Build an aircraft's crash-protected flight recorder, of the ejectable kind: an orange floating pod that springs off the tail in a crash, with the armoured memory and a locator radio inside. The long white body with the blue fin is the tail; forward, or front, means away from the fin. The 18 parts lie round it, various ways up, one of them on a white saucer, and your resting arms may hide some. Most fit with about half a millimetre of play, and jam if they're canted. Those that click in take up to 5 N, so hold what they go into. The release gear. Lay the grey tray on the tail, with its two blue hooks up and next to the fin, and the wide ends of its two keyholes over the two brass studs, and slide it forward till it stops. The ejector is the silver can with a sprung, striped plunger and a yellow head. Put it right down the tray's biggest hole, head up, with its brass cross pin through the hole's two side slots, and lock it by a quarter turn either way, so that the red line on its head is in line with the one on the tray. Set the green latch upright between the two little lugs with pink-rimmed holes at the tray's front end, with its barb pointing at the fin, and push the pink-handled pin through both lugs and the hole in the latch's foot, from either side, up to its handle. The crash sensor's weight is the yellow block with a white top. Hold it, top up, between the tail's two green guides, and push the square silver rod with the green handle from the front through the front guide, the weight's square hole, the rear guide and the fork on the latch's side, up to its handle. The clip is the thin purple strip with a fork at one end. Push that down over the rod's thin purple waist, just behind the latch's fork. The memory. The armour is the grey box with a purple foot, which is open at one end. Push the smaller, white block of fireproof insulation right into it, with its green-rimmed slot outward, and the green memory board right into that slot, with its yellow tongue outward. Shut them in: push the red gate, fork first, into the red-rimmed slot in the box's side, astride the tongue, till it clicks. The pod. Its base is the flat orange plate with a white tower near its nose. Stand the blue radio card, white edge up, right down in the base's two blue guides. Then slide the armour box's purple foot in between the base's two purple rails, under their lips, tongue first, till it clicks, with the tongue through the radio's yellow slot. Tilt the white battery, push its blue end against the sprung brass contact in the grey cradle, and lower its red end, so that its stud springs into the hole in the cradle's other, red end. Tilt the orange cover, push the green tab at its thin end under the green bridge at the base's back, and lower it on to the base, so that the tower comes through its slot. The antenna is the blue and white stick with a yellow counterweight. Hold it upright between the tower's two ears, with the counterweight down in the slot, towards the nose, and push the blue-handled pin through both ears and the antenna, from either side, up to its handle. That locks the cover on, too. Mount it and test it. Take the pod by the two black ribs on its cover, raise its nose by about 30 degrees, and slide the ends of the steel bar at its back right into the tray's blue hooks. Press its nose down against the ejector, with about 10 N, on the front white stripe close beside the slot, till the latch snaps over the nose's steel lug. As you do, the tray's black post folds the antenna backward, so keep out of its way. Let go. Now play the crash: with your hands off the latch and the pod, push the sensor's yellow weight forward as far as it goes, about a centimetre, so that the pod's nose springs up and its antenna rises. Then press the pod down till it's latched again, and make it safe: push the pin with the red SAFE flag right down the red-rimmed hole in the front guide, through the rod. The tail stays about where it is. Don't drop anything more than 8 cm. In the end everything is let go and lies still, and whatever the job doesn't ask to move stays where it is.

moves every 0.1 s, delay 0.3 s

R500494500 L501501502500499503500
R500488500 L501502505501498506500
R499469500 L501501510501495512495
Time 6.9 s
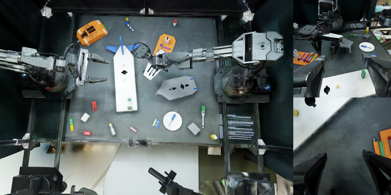C579 R501723327467593516556506583064 L459683310598517492491502400065

R495450500 L501498513502492517495
R498437499500498504500 L496498511501493520489
R498452499500498504500 L495496511502493515491
R503453498501498504500 L491495511503493516495
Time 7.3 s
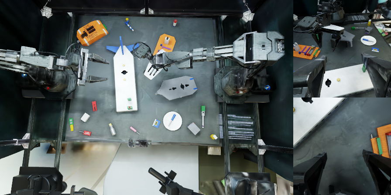C579 R503723327470594516557504582064 L459685311596526494493502400063

R521456493501494505500 L483493506502496520493
R538453487502489506500 L475492502500497524493
R554462482502485505488 L466489496498499526495
R562470480502484504488 L460487492497500527500
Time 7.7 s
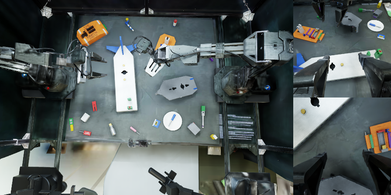C579 R504709327470594515555504583064 L456687315588548501500503400052

R566473480502483504486 L457484489497502525500
R567475479503483504492 L455483488497504523500
R567477479503483504495 L468485492498503516500
R566478478503482504500 L480488495499502509500
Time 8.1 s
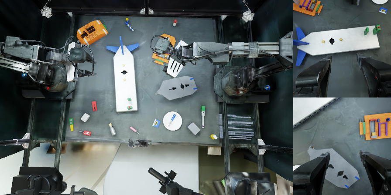C579 R524694321462592512539504592052 L442686314564577502500503400044

R561481479503482503500 L492491498499501503500
R557484480502482503500 L498493499
R539491485501486501500 L501494500
R523496490501491500500 L502494501
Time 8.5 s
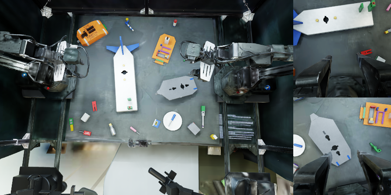C579 R548685314455589507519501598045 L431683311548588499496501400044

R509500494500496499500 L502494502
R502501496 L502494502
R499503498 L502494502
R498503498 L502494502
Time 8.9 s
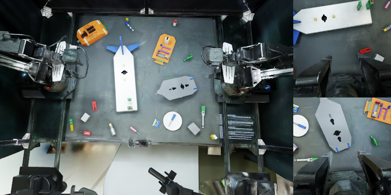C579 R561681310452588503505500600045 L431683311547588498495500400044

R498502498 L502494502
R498502498 L503494502
R498502498 L503494502
R498502498 L503494502
R498502499 L503494502
R498502499 L503494502
R498501499 L502497502
R498501499 L501499501
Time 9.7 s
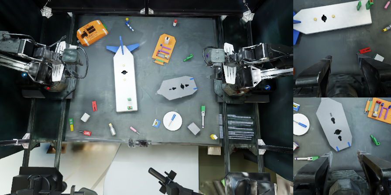C579 R562681309452588502504500600045 L431682311547588497495500400044

hold
hold
hold
hold
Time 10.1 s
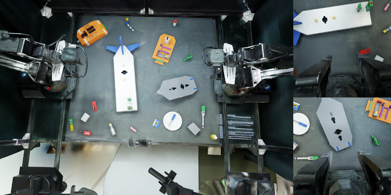C579 R562681309452588502504500600045 L431681311548588498495500400044

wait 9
L504502497502503501500
L508504494504505502500
L522510485510512504500
L534515478515517506500
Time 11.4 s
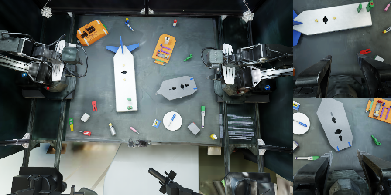C579 R561682309453588502503500600045 L431681311548588498496500400044

L546521474520518506500
L552523475523517505500
L556524479525514503494
L558524482525512502494
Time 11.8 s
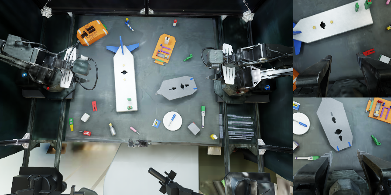C579 R561682309453588502503500600045 L440685305543590503481513403044

L559523484526511500492
L560523485526510498495
L560522485527510496493
L561522486528509495495
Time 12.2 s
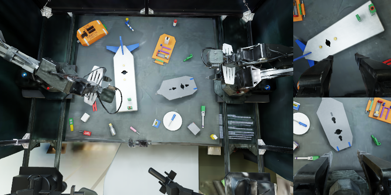C579 R561682309453588502503500600045 L457695298540589521465536413039

L562521487529509493500
L563520488529509491500
L563519489530510488500
L564518489529511486500
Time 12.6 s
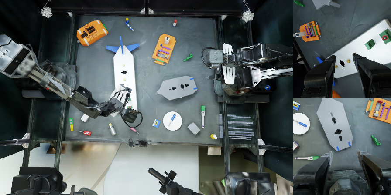C579 R561682309453588502503500600045 L481707291546575547456565438030

L560516491527512485500
L556512492524513485500
L539502496516509488500
L525493500509505491500
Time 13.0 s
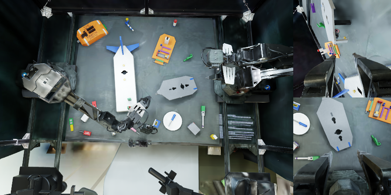C579 R561682309453588502503500600045 L501718287559553561458584467030

L513485504503501493500
L506483507501499495500
L503481507499498495500
L502482506499498495500
